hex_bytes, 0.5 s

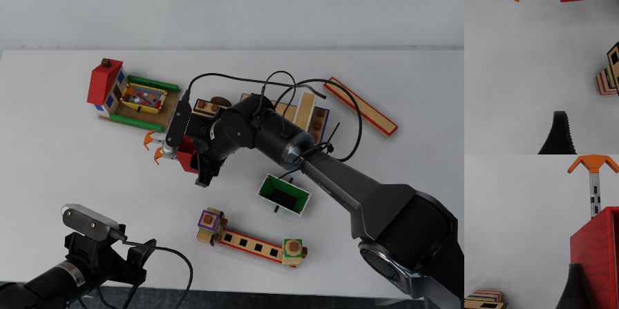R -102 710 322, -45 88 14, 24 -3 97, 38. L -202 683 161, 41 71 58, 88 -14 -45, 57. Camera 849, -5 91 41, 100 6 0

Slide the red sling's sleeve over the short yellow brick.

6627085A584E801771FFF8369FD8485DC78286D6C4
